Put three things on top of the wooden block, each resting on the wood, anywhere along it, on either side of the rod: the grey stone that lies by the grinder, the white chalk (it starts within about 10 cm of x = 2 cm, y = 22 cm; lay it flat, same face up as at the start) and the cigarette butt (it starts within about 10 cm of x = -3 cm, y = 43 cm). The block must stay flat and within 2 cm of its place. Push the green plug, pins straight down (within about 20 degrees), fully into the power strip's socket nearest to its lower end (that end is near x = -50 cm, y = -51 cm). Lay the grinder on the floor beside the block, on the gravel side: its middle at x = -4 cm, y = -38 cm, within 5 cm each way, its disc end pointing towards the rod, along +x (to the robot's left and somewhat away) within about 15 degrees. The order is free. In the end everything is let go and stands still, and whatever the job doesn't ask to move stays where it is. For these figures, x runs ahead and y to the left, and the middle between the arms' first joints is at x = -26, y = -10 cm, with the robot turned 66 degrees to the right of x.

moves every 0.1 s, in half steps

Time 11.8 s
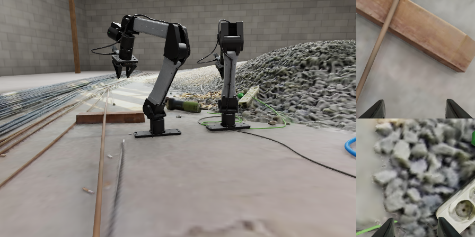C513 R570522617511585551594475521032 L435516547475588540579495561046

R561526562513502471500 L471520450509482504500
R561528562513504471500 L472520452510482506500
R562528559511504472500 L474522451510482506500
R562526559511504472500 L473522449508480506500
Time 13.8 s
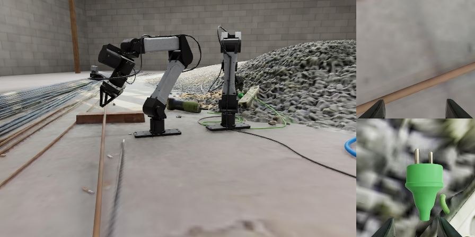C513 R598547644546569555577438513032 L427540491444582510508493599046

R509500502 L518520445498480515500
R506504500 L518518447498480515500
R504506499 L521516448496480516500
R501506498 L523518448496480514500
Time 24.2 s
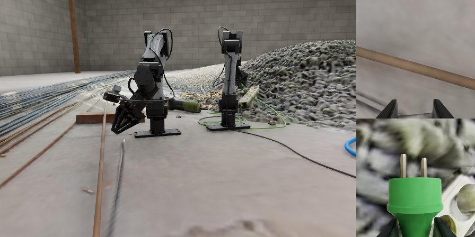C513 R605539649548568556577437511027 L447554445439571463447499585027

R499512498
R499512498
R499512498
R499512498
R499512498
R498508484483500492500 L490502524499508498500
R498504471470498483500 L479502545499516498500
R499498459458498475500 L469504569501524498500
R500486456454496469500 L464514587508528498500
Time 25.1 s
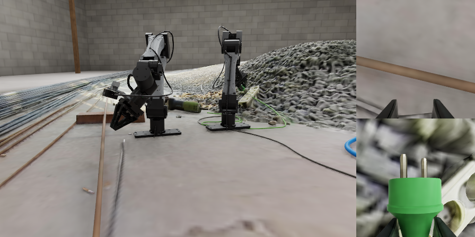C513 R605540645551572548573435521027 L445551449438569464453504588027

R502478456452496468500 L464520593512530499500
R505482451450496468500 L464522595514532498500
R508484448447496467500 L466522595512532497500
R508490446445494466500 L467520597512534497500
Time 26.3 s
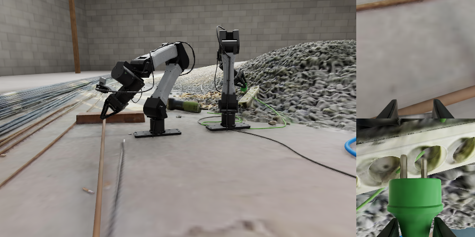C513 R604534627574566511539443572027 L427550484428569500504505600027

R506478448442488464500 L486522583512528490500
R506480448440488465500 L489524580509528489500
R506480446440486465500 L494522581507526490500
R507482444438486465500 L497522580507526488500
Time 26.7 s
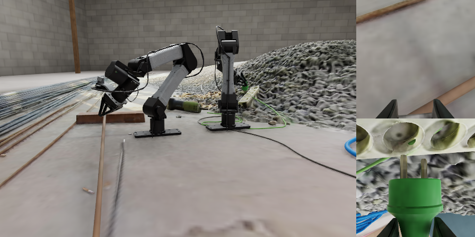C513 R604531622582557504527455585027 L423550497429569515524504597027

R507488442436484464500 L501522577507524488500
R505486445438484463500 L503524576505524488500
R508498460452488470500 L506522575505524488500
R509506474466492476500 L506520573504524491500
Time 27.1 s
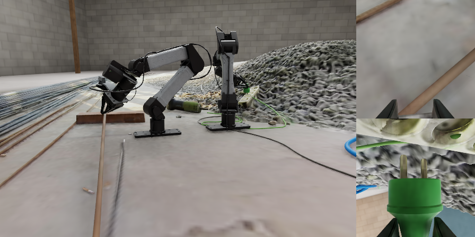C513 R604534616588547496516478596026 L421550512435570531544502590027

R511504487479496483500 L505518569502524491500
R509504493486498485500 L503518570500524492500
R502502499488498487500 L502516568500522494500
R495508504489498489500 L500516566498520494500
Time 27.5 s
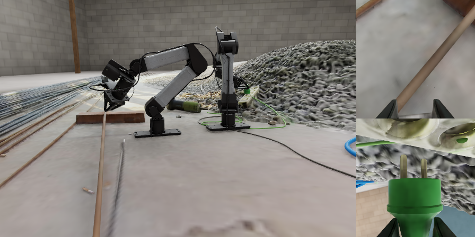C513 R604535616589545496514480597026 L422550525443570542560501580027

R489512505487498489500 L497514565499520496500
R485510506489498489500 L496514566499520496500
R492502502491500490500 L493514564499518496500
R499490498493502490500 L491512565499518496500
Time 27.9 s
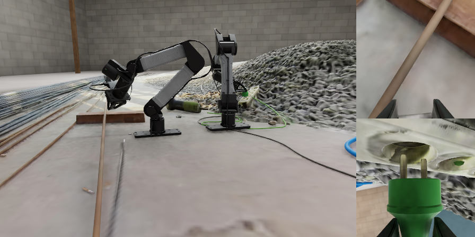C513 R602539617589545496513482598026 L423551538451571552573500568027

R503482497493502490500 L490506567498518499500
R505482496493500490500 L486500568498518501500
R505484495491500490500 L482492569499516504500
R504486493491500490500 L480490570502516506500
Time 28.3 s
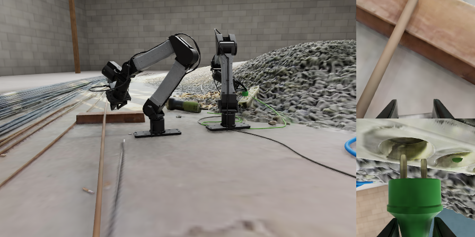C513 R602539617590544496513481597026 L424553548462573557581498558027

R503488495491500490500 L479488572502516508500
R501490498494500493500 L479490574502516506500
R499494498 L480490576502516506500
L481490574502514506500
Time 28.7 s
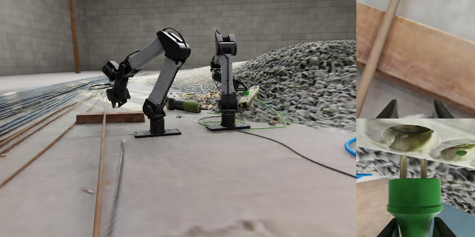C513 R602537617591540494513485598026 L423552562469572562589498546027

L484492552502508506500
L486496546501506504500
L487500541501504504500
L487502543499506502500
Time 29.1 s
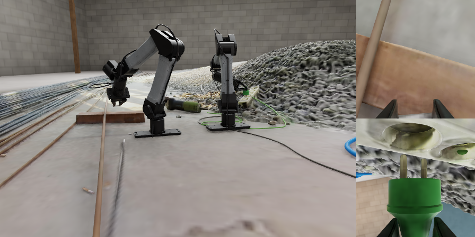C513 R602537617591540494513485598026 L422552569473571565592498540027

L487502537499504502500
L487506529
L489510522501500504500
L493516519
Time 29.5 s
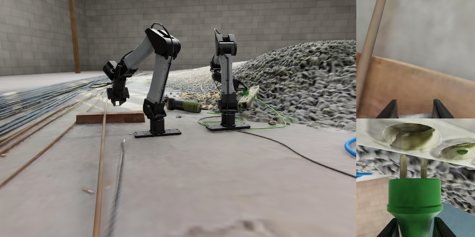C513 R602537617591540494513485598026 L421552573474571566593499537027

L492518517501500502500
L496524516
L497528513
L501524510
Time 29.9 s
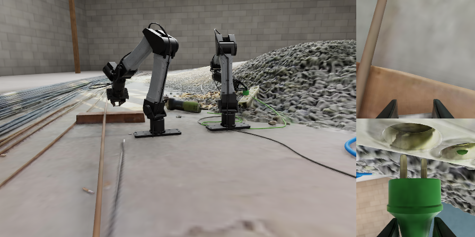C513 R602537617591540494513485598026 L420553575474570567593500536027

L503520503
L502520499
L503520497
L503522497495498497500
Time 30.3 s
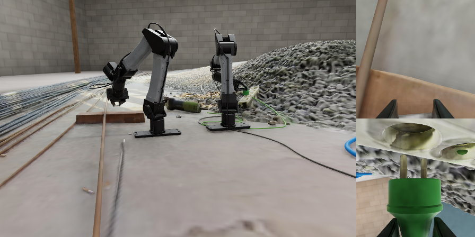C513 R602537617591540494513485598026 L420553576474569567593500536027

L503522497495498497500
L504518499
L502512499
L500504500
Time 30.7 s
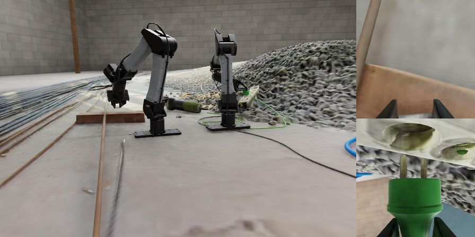C513 R602537617591540494513485598026 L421555576475571566593500537027

hold
hold
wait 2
R495510497 L502518499
R490520494499500502500 L502534499
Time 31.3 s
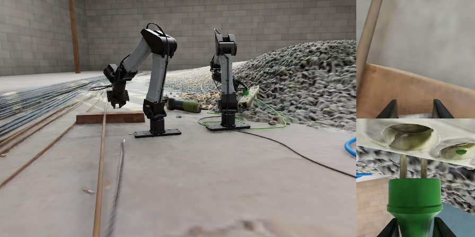C513 R602537617591540495513484598026 L421557575474571566593500537027

R491528496 L502538499
R493534496 L499526502
R499534496 L493504506
R501534496 L497504503
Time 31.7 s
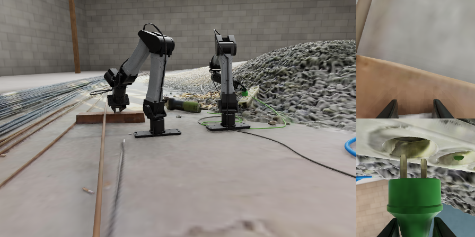C513 R601538617591541496512483598026 L421561576474571566593500537027

R501534498 L500504500500500500514
R501534498 L502504499498500499514
R501534498 L501504498498500499509
R501532496494500502500 L503504497
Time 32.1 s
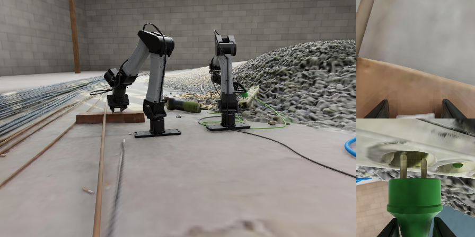C513 R601540618591541496512482598026 L420561576473570566593500537040

R503532495494500502500 L505484495
R503532495494500502500 L506466490
R503530497492500502500 L507454488
R503528497492500500500 L504444491
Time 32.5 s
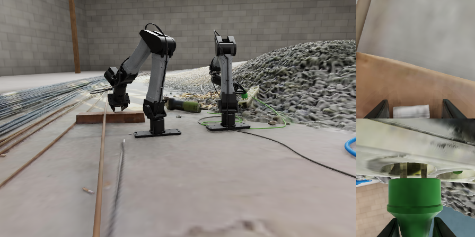C513 R601542618591541496512481597026 L422559575475572565593499537040

R503528495490500501500 L500446494
R503526495490500501500 L500454494
R504526493490500501500 L501466496
R505528495490500501500 L499466496
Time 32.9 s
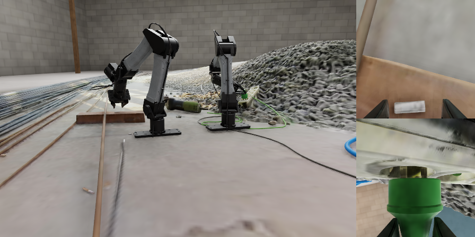C513 R601542618591541496512481597026 L422555574475572565593498537040

R505532495490500501500 L497462497
R503536495490500501500 L495456497504502505500
R503538497490500501500 L494456500504502507500
R503540497490500503500 L494462500504502505500
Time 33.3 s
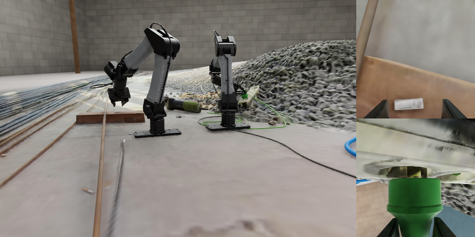C513 R601542618592540497512480597026 L423553574476573564593498537040

R503542495490500503500 L494470500504502505500
R501542496491500505500 L494472500504502505500
R501542496489500505500 L492472500506502507500
R501542496490500507500 L492472500506502507500
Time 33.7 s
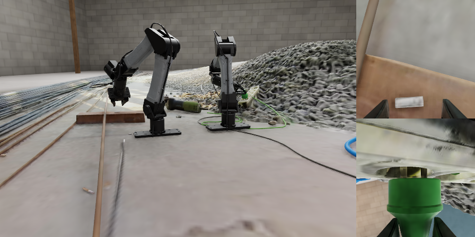C513 R601542618592539497512480597026 L422552573476573564593498537040

R501542496490500507500 L492474502505502505500
R499542496490500507500 L497482505
R498542494490500507500 L501492504
R498540494492500508500
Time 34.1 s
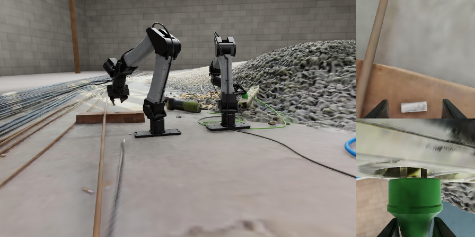C513 R601542619593536497511481598026 L422549574475571566593499536040

R498540492493500510500
R498540492491502511500
R498540492491502513500
R498540494491502513500
R498540494491502513500
R498540494491502513500
R498540494493502512500
R498540494494502514500
R495524491494502514500
R495508489492502515500
R492494488494502514500
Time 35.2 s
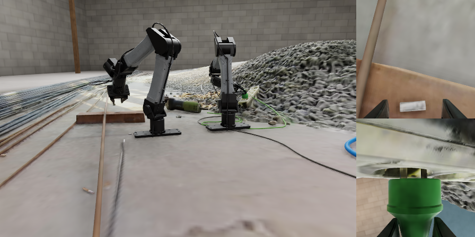C513 R601542619593536497510481598026 L422549574475571566593499536040

R491478484493502512500
R494466479493502510500
R497454476496502507500
R507450473
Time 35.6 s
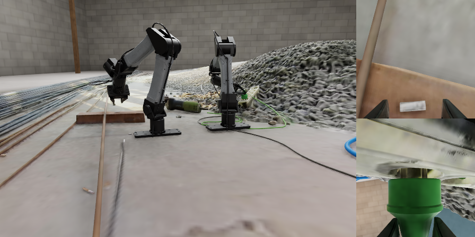C513 R600543617591540495512486598026 L422549574475571566593499536040

R515442473
R520440474
R520450474
R512462482
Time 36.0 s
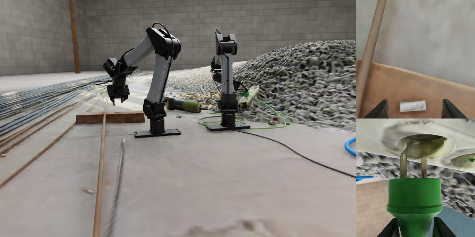C513 R602539615591542494513486598026 L422549574475571566593499536040

R507468488
R506468490
R506466490
R502470493503500495500
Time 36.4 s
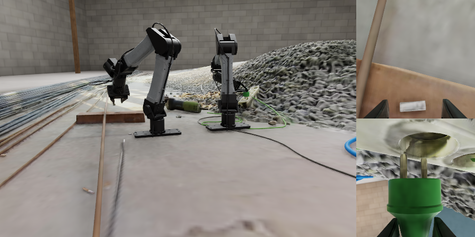C513 R602538614591542495512486598026 L422549574475571566593499536040

R499476498
R496486501
R493492504
R493496506
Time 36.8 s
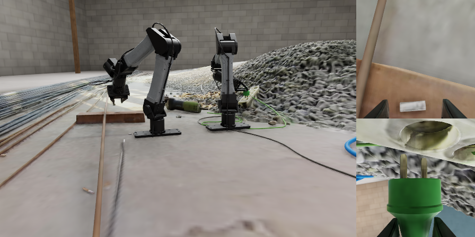C513 R602537614591542495513486598026 L422549574475571566593499536040

R493496506
R496496507
R498496507
R498496507
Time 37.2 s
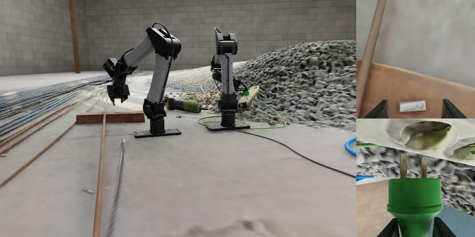C513 R602537614591542495513485598026 L422549574475571566593499536040

R498496507
R498496507
R500496506
hold
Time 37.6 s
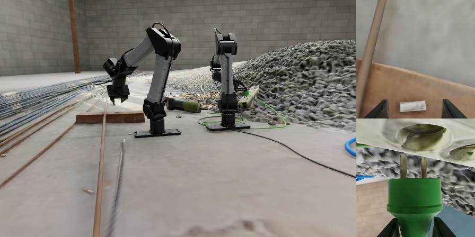C513 R601537614591542494513485598026 L422549574475571566593499536040

R502496499
R502496499
hold
hold
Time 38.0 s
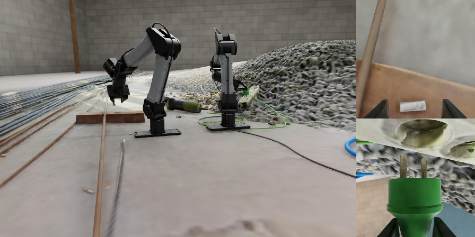C513 R601537614591540494513485598026 L422549574475571566593499536040

hold
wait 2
R495510505
R491518511
R491526513
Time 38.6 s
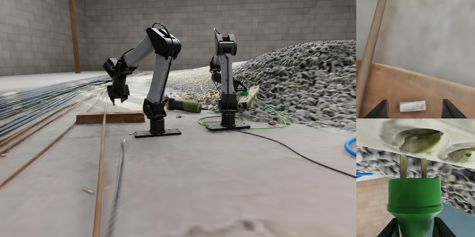C513 R601538615591540494512486598026 L422549574475571566593499536040

R494528510
R499520504
R501516504
R503514503
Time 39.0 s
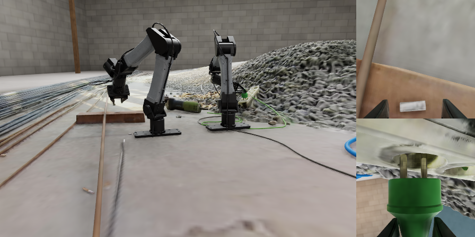C513 R600541616591540494512487598026 L422549574475571566593499536040

R502516501
R502518501
R504520499
R504524499
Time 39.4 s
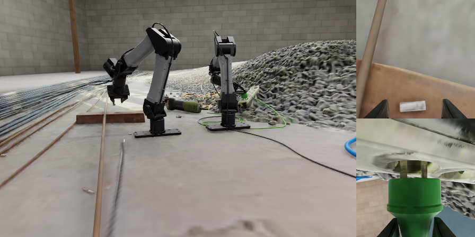C513 R600542617591540495512485598026 L422549574475571566593499536040

R504528499
R503526497
R503528497
R503534497
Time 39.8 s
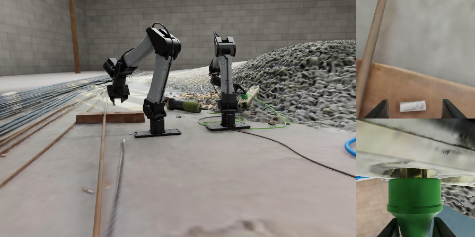C513 R600543618592539495512484598026 L422549574475571566593499536040

R503532497
R503528497
R503524497
R501522498
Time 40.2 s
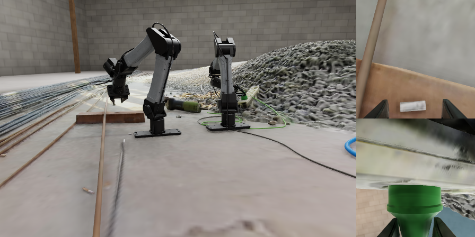C513 R600545618592539495512484598026 L422549574475571566593499536040

R501520496
R501518496
R503516495
R503516495
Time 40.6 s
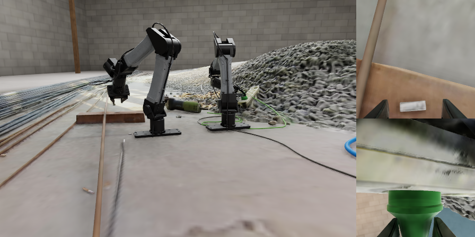C513 R600546618592539495512484598026 L422549574475571566593499536040

R501516496
R501512496
R501508496
R501508498
R501508498
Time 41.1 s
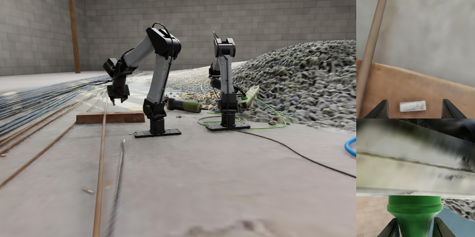C513 R600546618592539495511485598026 L422549574475571566593499536040

R501508496
R501508496
R499508496
R499508498
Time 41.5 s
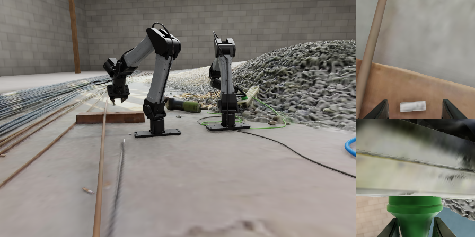C513 R601546618592538495511484598026 L422549574475571566593499536040

R499508498
R499506498
R499506498
R498506499
R498506499
R498506499
R498506499
R498506499
R498506499
R498506499
R498506499
R498506499499500502520 L499502473499486496495
R498506499499500502520 L500504448497472490495
R500498500499500496512 L500504427496462487491
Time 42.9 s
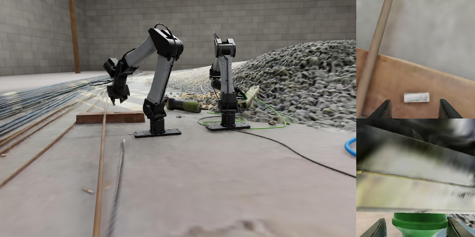C513 R601549617590543494513487598045 L422549571472571565592499540036

R502482508502498491500 L502508418495456481491
R483460505502498493500 L505514422492458479492
R463440502503498495500 L508520425492460477500
R456426500505500495500 L511520437492466477500
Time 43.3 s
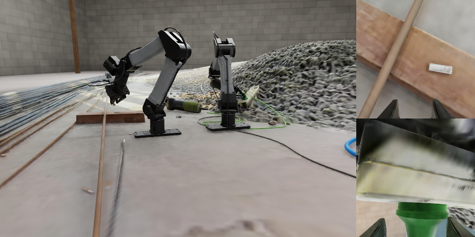C513 R599548616590544493514488598045 L421548560463572558581495558025

R445426495508500498500 L512520430494462477500
R442436485509500504500 L512520424495456476500
R435452477511500511500 L512520416495450476500
R431460476516502518500 L513520413495448474500
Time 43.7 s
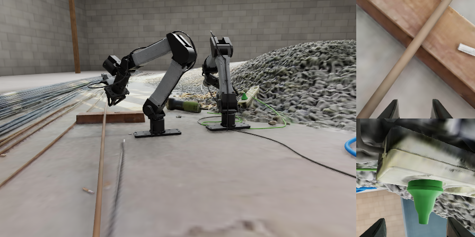C513 R588545616586550494513489598045 L420548548455576547564490576025

R428460479521502523500 L515520413495448474500
R428460479524502526500 L515522413495450474500
R428464481525502528500 L517522414497448476500
R426470481525502528500 L518522416497448476500
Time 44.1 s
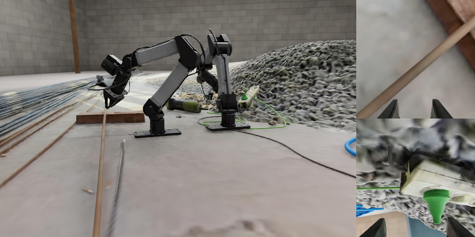C513 R575545613577564497516485598045 L420549535450579534541487590025

R428476479521500531500 L520520415499446475500
R427482477519500532500 L519518418499446475500
R427482477517500533500 L519516418500446477500
R426484481519500532500 L518512422500448479500
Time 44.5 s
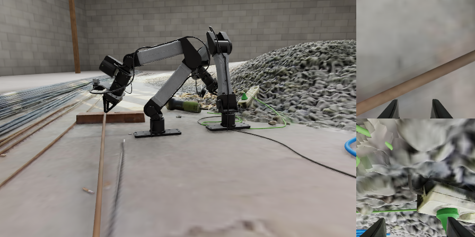C513 R565546610566575500518484597045 L421551523449583522516484597025

R424484482517500533495 L515508421501448483500
R425486484518500534495 L514504423501446483500
R423486486518500534500 L514502423502448485500
R424486488518498536500 L512500426502448485500
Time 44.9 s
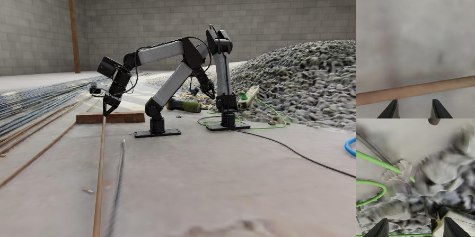C513 R553548606552586502519486597041 L422553511450586509488483598025

R422486489518498536500 L512498424503446487500
R420486489517498539500 L512498424503446487500
R419486492515498537500 L512496424501446487500
R419486492515498537500 L513498421501446487500
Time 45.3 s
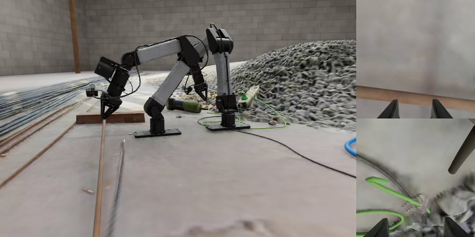C513 R540551603533594504519489598041 L423553497454589495458483589025

R419486492513498538500 L513498421501446487500
R419486492513498538500 L515498419503446489500
R417484492511498540500 L513496420501446489500
R415484493509496541500 L511494420502448491500
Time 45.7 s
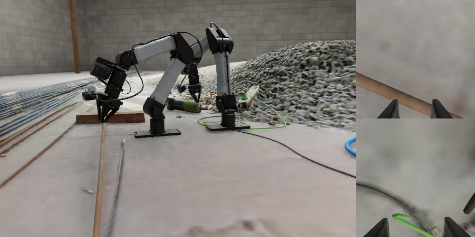C513 R529553600518598503518493598041 L425554486461591486436485576025

R415484493509496541500 L509494421500448492500
R413484493507496542500 L508494417498446494500
R413486493507496542500 L507494415498446494500
R411486494506496542500 L507492413498446494500
